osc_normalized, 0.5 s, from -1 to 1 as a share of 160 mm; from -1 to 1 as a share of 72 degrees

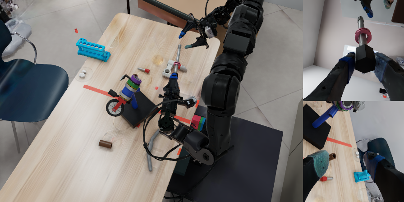R 215 -188 264, 55 80 -26, 61 -16 78, 43. L 192 -9 260, 20 -94 28, 4 -28 -96, 21. Camera -20 739 1240, 21 -52 -83, -93 -38 0

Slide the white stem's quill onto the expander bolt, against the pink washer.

[0.054, -0.130, -0.347, 0.145, 0.198, -0.353, 0.05, 0.000, 0.000, 0.000, 0.000, 0.000, 0.000, 1.00]
